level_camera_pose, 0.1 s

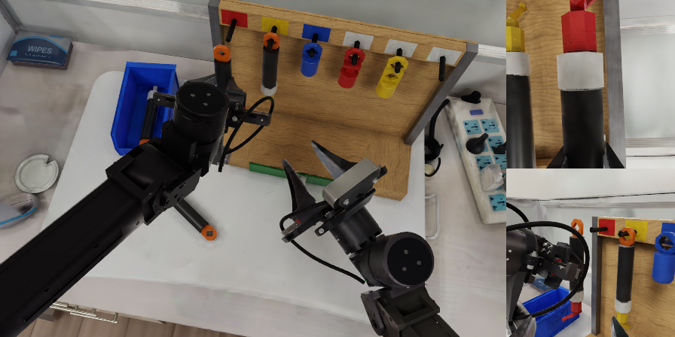R 69 554 265, -57 -18 80, 82 2 58, 48. L -45 571 407, 19 39 90, -98 -1 21, 24. Camera 817, 0 91 41, 100 0 0
R517639316443482580582502558048 L489643352519539590402499521024

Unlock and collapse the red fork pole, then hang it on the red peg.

R516639317444482581582502557049 L489644353519539590402498521000
